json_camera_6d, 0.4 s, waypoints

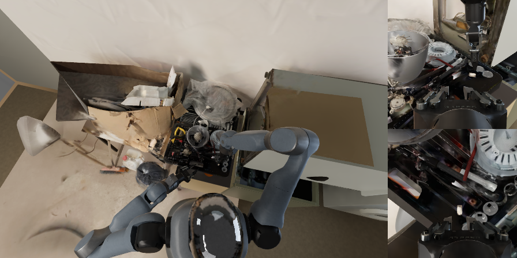R 161 214 1177, -7 56 83, 91 -31 29, 27. L 15 230 1125, 67 -28 68, 62 72 -31, 29. Camera 1201, 1 -40 -92
{"right": {"position": [0.161, 0.214, 1.177], "rotation": [-0.418, -0.770, 0.482, 0.905, -0.311, 0.289], "gripper": 0.027}, "left": {"position": [0.015, 0.230, 1.125], "rotation": [0.408, -0.630, -0.661, 0.617, 0.724, -0.308], "gripper": 0.029}}

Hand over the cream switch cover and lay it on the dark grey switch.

{"right": {"position": [0.162, 0.217, 1.178], "rotation": [-0.412, -0.875, 0.253, 0.902, -0.354, 0.246], "gripper": 0.026}, "left": {"position": [0.016, 0.230, 1.125], "rotation": [0.410, -0.624, -0.665, 0.605, 0.732, -0.314], "gripper": 0.028}}
